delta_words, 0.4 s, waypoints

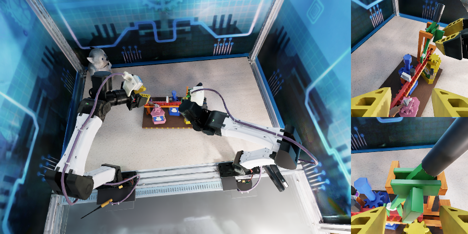R 62 732 477, -9 42 90, 100 4 8, 49. L -140 652 457, 78 43 46, 51 0 -86, 37. Camera 982, -2 89 47, 100 2 0

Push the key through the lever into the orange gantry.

R right 4 down 12 near 1 tipright 3 L open 1
